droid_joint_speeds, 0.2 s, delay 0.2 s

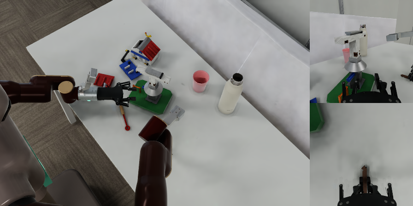R joints 70 39 -86 -88 131 49 -58, 456 -153 14, 18 6 -98, 28 -96 0, 10. L joints -6 33 34 -92 -30 -12 -9, 488 67 98, 78 -63 0, -63 -78 -1, 36. Camera 154 -519 1218, 30 39 -87, 80 -60 0

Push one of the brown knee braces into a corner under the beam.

[-0.06, 0.23, 0.14, -0.35, -0.19, -0.33, 0.21, 1.00, 0.00, 0.00, 0.00, 0.00, 0.00, 0.00, 0.00, 0.44]
